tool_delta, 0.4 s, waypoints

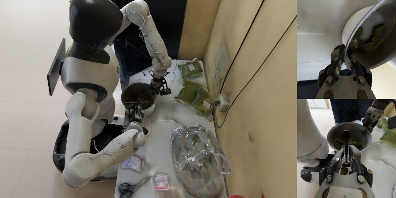R -69 972 640, -1 28 96, 100 -2 2, 14. L 40 1038 813, -18 97 -18, -88 -24 -40, 7. Camera 1147, 0 81 59, 100 -1 0

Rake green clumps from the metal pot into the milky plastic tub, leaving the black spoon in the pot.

R521500507500483500486 L500500500500500500493
